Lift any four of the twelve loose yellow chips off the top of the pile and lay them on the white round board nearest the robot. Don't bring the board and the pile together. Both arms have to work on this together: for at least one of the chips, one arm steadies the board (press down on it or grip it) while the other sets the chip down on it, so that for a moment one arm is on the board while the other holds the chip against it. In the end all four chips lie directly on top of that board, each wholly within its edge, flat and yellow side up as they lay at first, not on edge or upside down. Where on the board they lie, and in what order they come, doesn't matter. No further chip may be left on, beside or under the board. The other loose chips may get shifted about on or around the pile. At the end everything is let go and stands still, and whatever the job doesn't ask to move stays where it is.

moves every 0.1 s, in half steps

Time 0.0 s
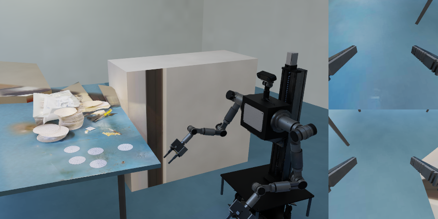C520 R502812807430567473464500593093e620773856 L589829626434569471463504593092e709775670 E500517

R500486500e500486500 L500486500e500486500 B500500499
R499466497e499472497 L504472495e503472499
R499458497e499464497 L504466495e503464499
R499460497e501464498 L503466499e503464499
R499462497e501464498 L503466499e503464499
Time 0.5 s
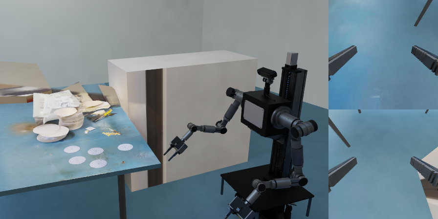C520 R502806807430567474464500593093e620767856 L589823626434569471463504593092e709769670 E500517

R499462497e500464500 L503464497e502464501
R501460498e500464500 L503464497e502464501
R499460497e501464498 L503466497e503464499
R499462497e501464498 L503466497e503464499
R499460497e501464498 L503466497e502464501
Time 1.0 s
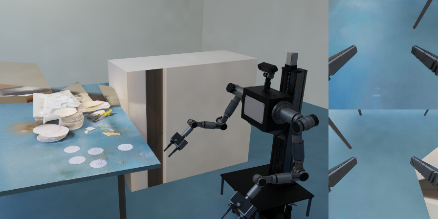C520 R503797807430567473464500593093e620757856 L589813626434569471464504593092e709759670 E500517

R501460498e501464498 L503464499e502464501
R500460500e500464500 L503464499e503464499
R498462499e500464500 L503466499e503464499
R499462497e499464497 L503466497e503464499
R499460497e501464498 L503466497e502464501
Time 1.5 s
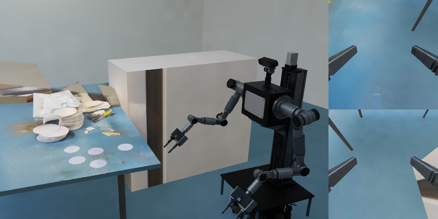C520 R503788807430567473464500593093e620748856 L589805626433569471463504593092e709751670 E500517

R499460497e500464500 L503464497e502464501
R499460497e500464500 L503464497e503464499
R500460500e501464498 L503466497e503464499
R501460498e501464498 L503466499e502464501
R499460497e499464497 L503464499e502464501
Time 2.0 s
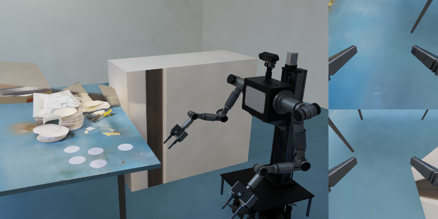C520 R502779807430567474464500593093e620739856 L589796626433569471464504593092e709742670 E500517

R499460497e499464497 L503464497e503464499
R499460497e501464498 L503466497e503464499
R499462497e500464500 L503466497e503464499
R499462497e500464500 L503466497e502464501
R500462500e500464500 L503466499e502464501
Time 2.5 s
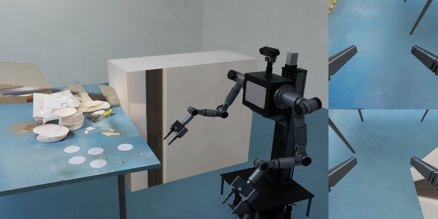C520 R503771807430567473464500593093e620732856 L589788626433569471463504593092e709734670 E500517

R500462500e501464498 L503464499e503464499
R500462500e501466498 L503464497e503464499
R501462498e500464500 L503466497e502464501
R499462497e500464500 L503466497e502464501
R498462499e498464499 L503466497e503464499
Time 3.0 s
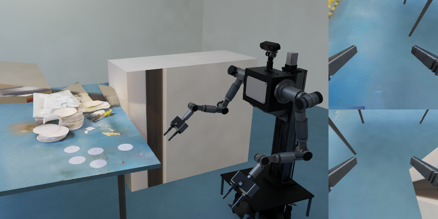C520 R502762807430567473464500593093e620722856 L589778626433569471464504593092e709724670 E500517

R500462500e500464500 L503466499e503464499
R500462500e501464498 L503464499e503464499
R501462498e501464498 L503464497e502464501
R501462498e500464500 L503466497e502464501
R498462499e498464499 L503466497e503464499
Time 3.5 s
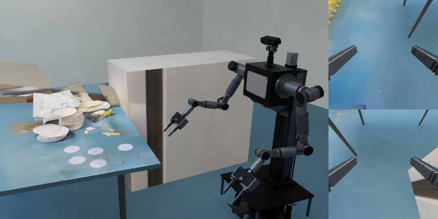C520 R502753807430567473464500593093e620713856 L589770626433569471464504593092e709715670 E500517

R498462499e498464499 L503466497e503464499
R501462498e501464498 L503464499e503464499
R501462498e501464498 L503464499e502464501
R500462500e500464500 L503466497e502464501
R500462500e500464500 L503466497e503464499
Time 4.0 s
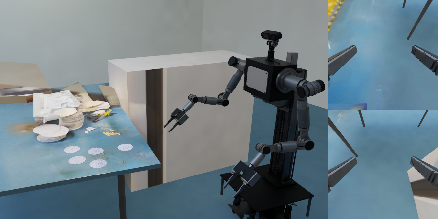C520 R502744807430567473464500593093e620704856 L589761626433569471463504593092e709707670 E500517

R498462499e498464499 L503464497e503464499
R499462497e498464499 L503464497e503464499
R501462498e501464498 L503466497e502464501
R500462500e501464498 L503466499e502464501
R500462500e500464500 L503466499e503464499
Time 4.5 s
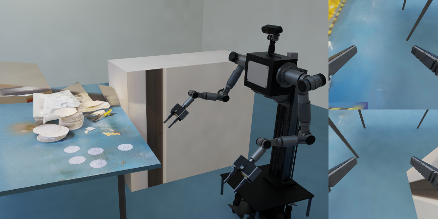C520 R502735807430567473464500593093e620696856 L589752626433569471463504593092e709698670 E500517

R498462499e498464499 L503464497e503464499
R499462497e498464499 L503464497e502464501
R501462498e500464500 L503466497e502464501
R501468498e501470498 L503472499e503470499
R500482500e501484498 L503484499e503484499
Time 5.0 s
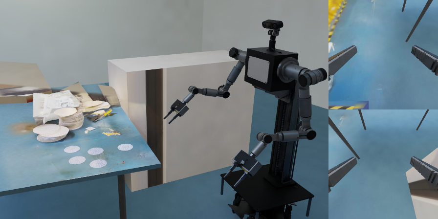C520 R503728806430567473464500593093e620689856 L589744626434569471463504593092e709691670 E500517

R500494500e500492500 L503496497e502492501
Re500492500 L503500497e502492501
Re501492498 L503502497e502492501
Re501492498 L503502497e502492501
R499496497
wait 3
R506494500501502496491 L499496508500502500495
R511490498500502494491 L499492515500506500495
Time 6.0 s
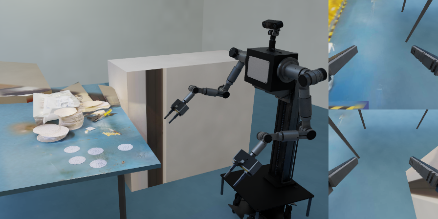C520 R503727807431568474465500594089e620689856 L589744626433569471464504593091e709691670 E500517

R520480497500504489488 L498484527501512503492
R530474499502506484491 L499480536501516503494
R540462496502506484487 L498476551501520503492
R549456495502508484490 L497470559500522504494
R560446495503508482487 L497464571502524505492
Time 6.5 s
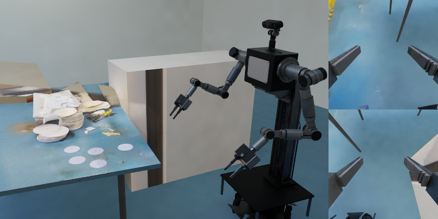C520 R514718806441578479471504596068e617688850 L588737639427566484481502598079e714690664 E500517

R567440493503506482490 L496462580503524503494
R573436493503506482487 L494456590501524503491
R575434494503508482490 L493452593500524504493
R567438493502508484492 L493452593502524505492
R560446493502506484495 L495454592503522503494
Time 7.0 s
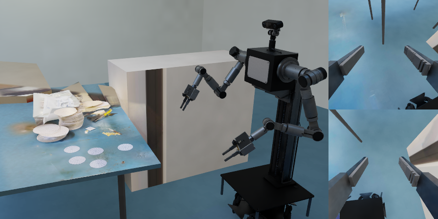C520 R531703804453587484478506597053e610685842 L586726661423564501501500600068e716689662 E500517

R553452494503506482500 L494452596501524503492
R545456493502508484500 L492450595500524504494
R536464494502508484500 L493450593502524505492
R529472496502506484500 L495450594502524505493
R520480499500504487500 L493448593502524505491
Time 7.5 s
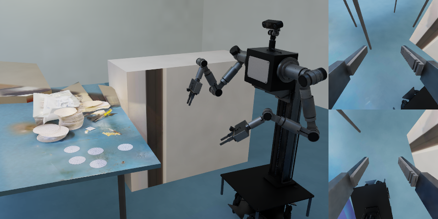C520 R543693803466593489485507599051e600678833 L585713686423561519523499597057e711690661 E500517

R513486499501502492500 L492450595502524505494
R507492498 L492450595500524504500
L492448595500524504500
L493448593502524505500
L492450589502524505500
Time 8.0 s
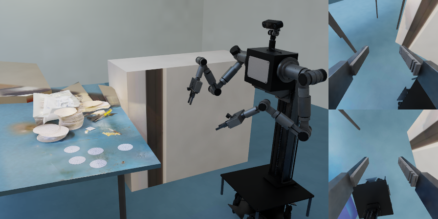C520 R545691803470595489486507599051e598676831 L583699714428557538546499589052e697690663 E500517

L493456581502524505500
L494460574502524505500
L495466564500524504500
L497470554500524504500
L497476544501520503500
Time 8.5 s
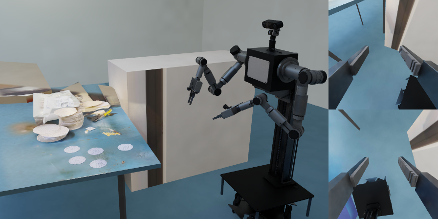C520 R545691803470595489486507599051e598676831 L582691731435554553563500577052e685688662 E500517

L497478535501516503500e469492508
L497484525501510503500e483498517
L497490518502506501500
L498494510
hold
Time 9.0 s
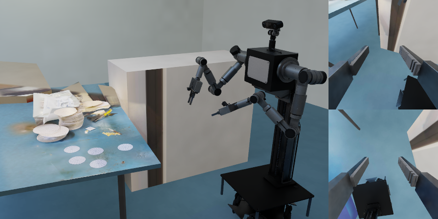C520 R545691803470595489486507599051e598676831 L582687737439552559570501571052e680687664 E500517

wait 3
B505501500
B510503500
B514504500
B517505500
B518506500
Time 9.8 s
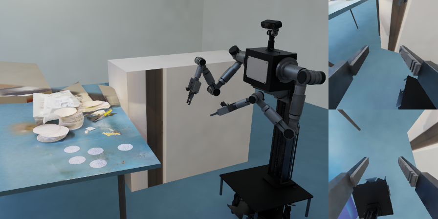C520 R542691801470595489486507599051e595676830 L579687735439552559570501571052e677687662 E500517

B518506500
B518506500
B518506500
B518506500
B518506500
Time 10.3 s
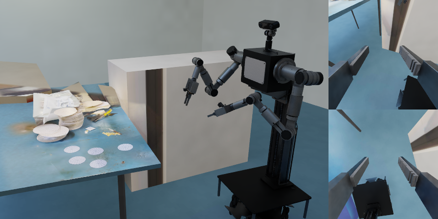C520 R537691798470595489486507599051e591676826 L574687731439552559570501571052e672687658 E500517

B518506500
B518506500
B518506500
B518506500
B518506500
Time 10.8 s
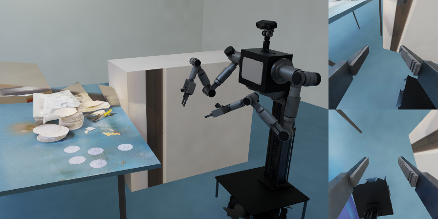C520 R532691794470595489486507599051e586676822 L569687728439552559570501571052e668687655 E500517

B518506500
B518507500
B517507500
B517507500
B518506500
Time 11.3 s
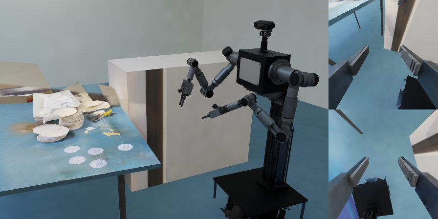C520 R528691790470595489486507599051e581676818 L565687724439552559570501571052e663687651 E500517

B518506500
B518506500
B518506500
B518506500
B518506500
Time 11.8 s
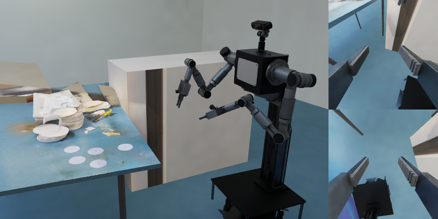C520 R523691787470595489486507599051e577676815 L560687721439552559570501571052e658687648 E500517

B518506500
B518506500
B518506500
B518506500
B518506500
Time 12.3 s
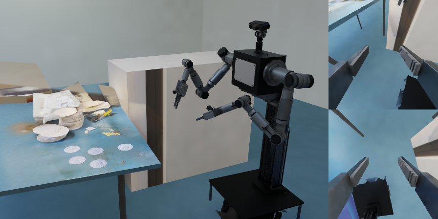C520 R518691783470595489486507599051e571676811 L555687717439552559570501571052e653687643 E500517

B517506500
B517506500
B517506500
B518507500
B518507500
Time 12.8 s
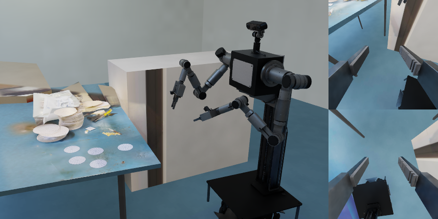C520 R513691779470595489486507599051e566676807 L550687713439552559570501571052e648687640 E500517

B518507500
B518506500
B518506500
B518506500
B518506500
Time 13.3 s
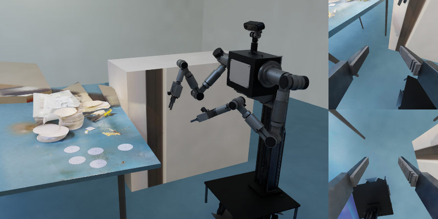C520 R508691775470595489486507599051e562676804 L545687709439552559570501571052e643687636 E500517

B518506500
B518506500
B518506500
B518506500
B518506500
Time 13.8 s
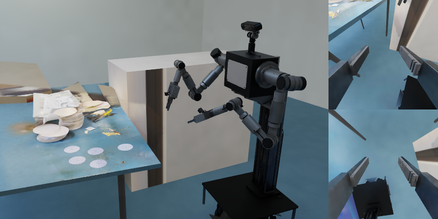C520 R503691772470595489486507599051e557676800 L540687705439552559570501571052e639687632 E500517

B518506500
B518506500
B517506500
B517507500
B517507500
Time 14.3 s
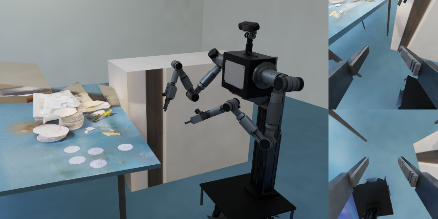C520 R499691768470595489486507599051e552676796 L536687702439552559570501571052e634687629 E500517

B518506500
B518506500
B518506500
B518506500
B518506500
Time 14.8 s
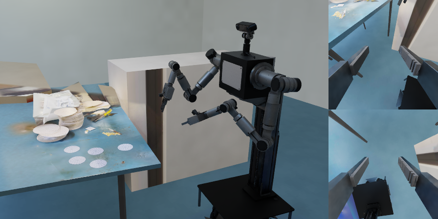C520 R494691764470595489486507599051e547676793 L531687698439552559570501571052e629687625 E500517

B518506500
B518506500
B518506500
B518506500
B518507500
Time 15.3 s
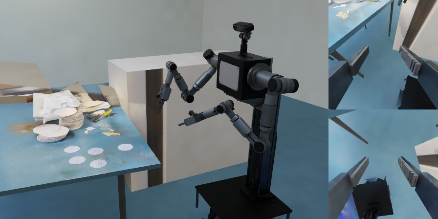C520 R489691761470595489486507599051e542676789 L526687694439552559570501571052e624687621 E500517

B518507500
B518507500
B518506500
B518506500
B518506500
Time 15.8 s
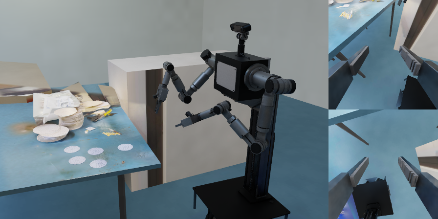C520 R484691757470595489486507599051e537676785 L521687691439552559570501571052e619687617 E500517

B518506500
B518506500
B517506500
B517506500
B517506500
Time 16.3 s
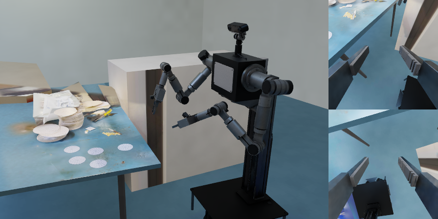C520 R479691753470595489486507599051e533676781 L516687687439552559570501571052e614687614 E500517

B518506500
B518506500
B518506500
B518506500
B518506500
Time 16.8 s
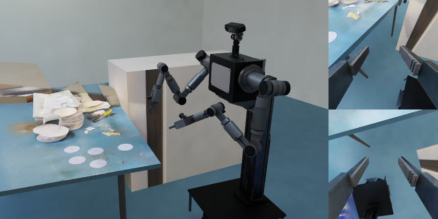C520 R474691750470595489486507599051e528676778 L511687683439552559570501571052e610687610 E500517

B518507500
B518507500
B518507500
B518506500
B518506500
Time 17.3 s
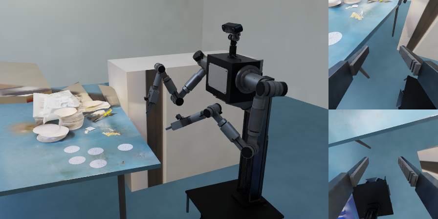C520 R470691746470595489486507599051e523676774 L507687679439552559570501571052e605687606 E500517

B518506500
B518506500
B518506500
B518506500
B518506500
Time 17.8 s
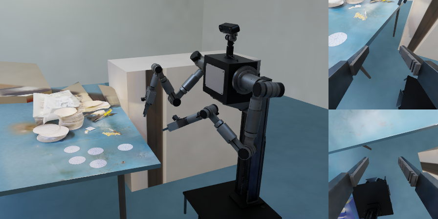C520 R465691742470595489486507599051e519676771 L502687676439552559570501571052e600687603 E500517

B518506500
B517506500
B517506500
B517506500
B518506500
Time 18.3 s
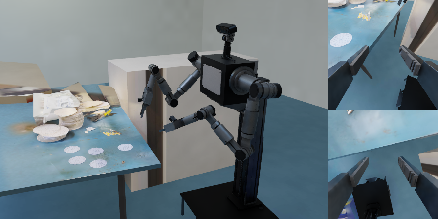C520 R460691739470595489486507599051e514676767 L497687673439552559570501571052e596687599 E500517

B518506500
B518507500
B518507500
B518507500
B518506500
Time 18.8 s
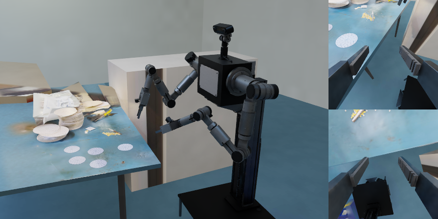C520 R455691735470595489486507599051e508676763 L492687668439552559570501571052e590687595 E500517

B518506500
B518506500
B518506500
B518506500
B518506500
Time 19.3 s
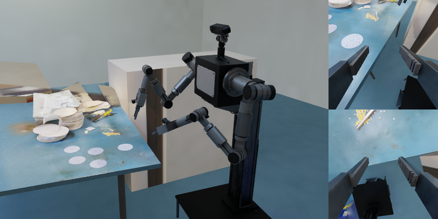C520 R450691731470595489486507599051e504676759 L487687665439552559570501571052e585687591 E500517

B518506500
B518506500
B517506500
B517506500
B517506500
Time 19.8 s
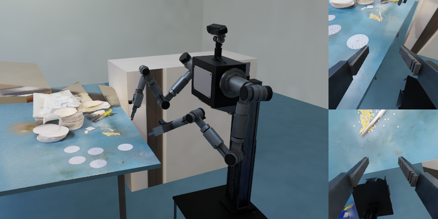C520 R445691727470595489486507599051e499676755 L482687661439552559570501571052e581687588 E500517

B518506500
B518506500
B518507500
B518507500
B518507500
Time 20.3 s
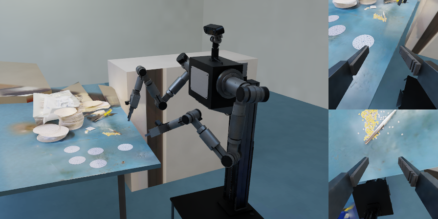C520 R441691723470595489486507599051e494676752 L478687657439552559570501571052e576687584 E500517

B518506500
B518506500
B518506500
B518506500
B518506500
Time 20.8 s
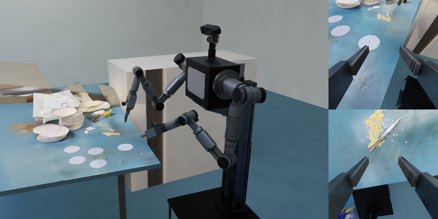C520 R436691720470595489486507599051e489676748 L473687653439552559570501571052e571687580 E500517

B518506500
B518506500
B518506500
B518506500
B518506500
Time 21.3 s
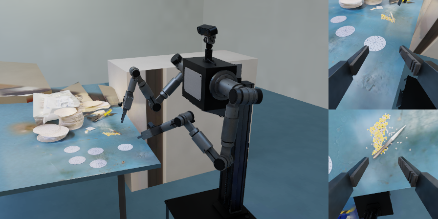C520 R431691716470595489486507599051e484676744 L468687650439552559570501571052e566687577 E500517

B517506500
B517506500
B513505500
B508504500
hold
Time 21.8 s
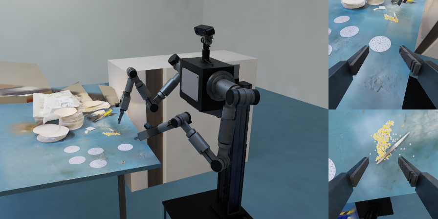C520 R427691713470595489486507599051e480676741 L464687647439552559570501571052e562687574 E500517

hold
hold
hold
R491502496502500494500 L494504504500500500487
R479504494504502489500 L486506510500500500487
R460506487506502485475 L471510519500500500481
